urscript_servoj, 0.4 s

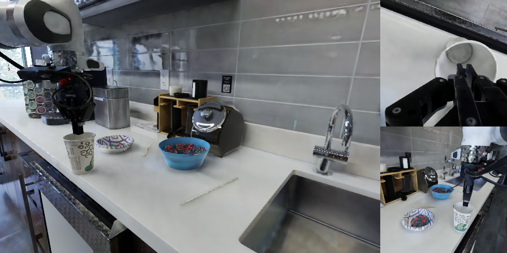R joints 7 -22 12 -148 3 125 7, 382 123 135, -2 -4 -100, -15 99 -4, 8. Camera 31 -448 308, 85 47 -26, 49 -87 2
servoj([0.1138, -0.3904, 0.2098, -2.5808, 0.0443, 2.1855, 0.1176])
rq_move(231)

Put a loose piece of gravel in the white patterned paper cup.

servoj([0.1257, -0.3871, 0.2022, -2.5854, 0.0809, 2.2203, 0.1050])
rq_move(255)
